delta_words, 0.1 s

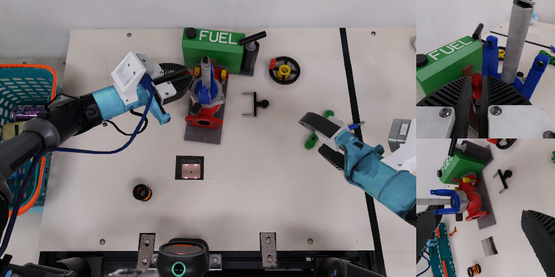R 195 509 153, -44 58 68, 56 77 -29, 93. L -55 567 310, 82 29 50, 53 -2 -85, 11. Camera 709, -1 96 28, 100 1 0

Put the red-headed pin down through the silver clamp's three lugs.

R right 0 open 1 L down 2 tipaway 0 close 11
